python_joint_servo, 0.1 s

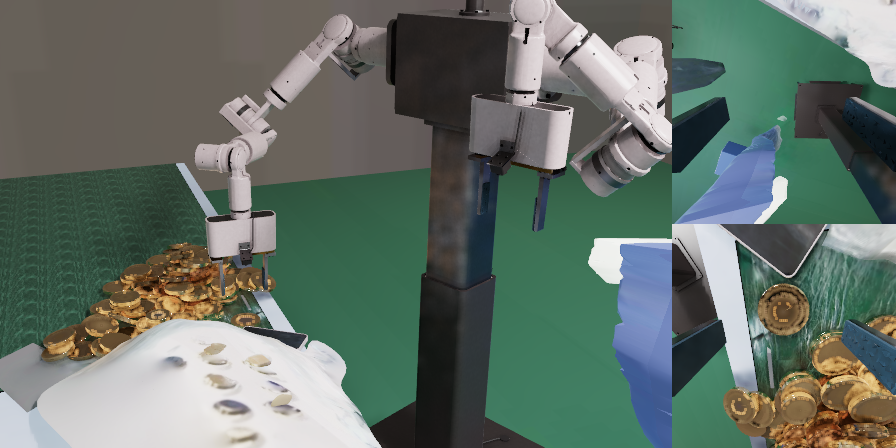R joints -51 68 48 -76 40 94 -35, 426 -315 101, 0 0 -100, 91 -42 0, 94. L joints -157 -65 130 -103 -73 131 -63, 422 409 469, 1 -1 -100, 2 -100 1, 94. Torso joints 368. Base. Camera 1405 1050 868, -64 -68 -34, -73 68 0
right.servo_j([-0.898, 1.178, 0.838, -1.321, 0.697, 1.648, -0.613])
right.gripper.move(0.094)
left.servo_j([-2.733, -1.132, 2.270, -1.801, -1.280, 2.281, -1.108])
left.gripper.move(0.094)
torso.move(0.368)
base.move(0.000, 0.000, 0.000)

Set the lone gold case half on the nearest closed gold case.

right.servo_j([-0.900, 1.180, 0.838, -1.312, 0.693, 1.639, -0.618])
base.move(0.000, 0.000, -0.001)
